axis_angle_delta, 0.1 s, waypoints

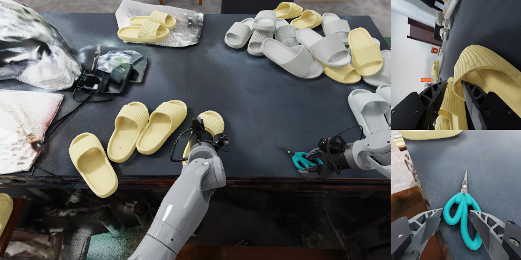R 398 -457 13, 43 38 -82, 64 -76 -1, 56. L 619 -158 72, 90 -24 -37, -41 -14 -90, 29. Camera 107 11 771, 57 -17 -81, -29 -96 0

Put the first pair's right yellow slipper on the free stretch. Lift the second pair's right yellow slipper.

right position: -0.6 -0.3 3.0; rotation: -0.71 -0.55 0.45 0.7; gripper: 5.6
left position: -1.4 0.4 0.5; rotation: -0.18 -0.48 -0.86 0.4; gripper: 3.0
